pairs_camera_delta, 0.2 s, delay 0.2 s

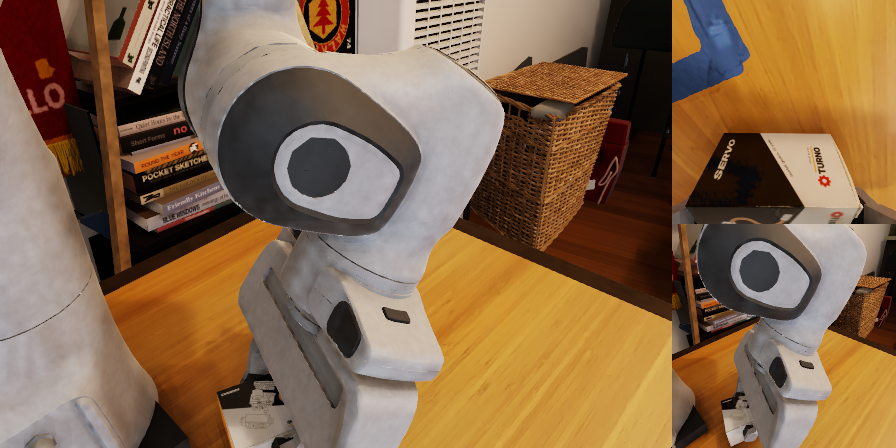R -52 147 411, -46 84 28, 42 48 -77, 57. Camera 374, -3 -84 -54

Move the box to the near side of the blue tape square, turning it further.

position x=+2 y=+0 z=+0 rotation rx=+0.1 ry=-0.3 rz=+0.0 grip=-4
